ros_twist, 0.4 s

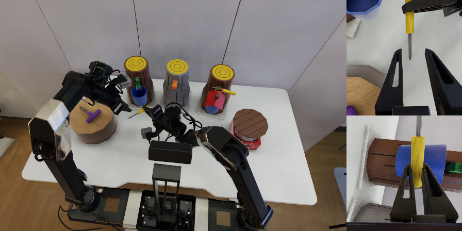R 350 135 124, 56 81 -18, 9 16 98, 12. L 313 197 181, 27 -49 -83, -76 -64 13, 29. Camera -154 -17 865, 55 4 -83, 10 -99 3

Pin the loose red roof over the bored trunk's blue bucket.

right_twist: {linear: {x: 0.000, y: 0.000, z: 0.000}, angular: {x: 0.00, y: 0.00, z: 0.00}}
right_gripper: {position: 0.000}
left_twist: {linear: {x: 0.017, y: 0.013, z: -0.010}, angular: {x: 0.03, y: 0.03, z: 0.08}}
left_gripper: {position: 0.029}
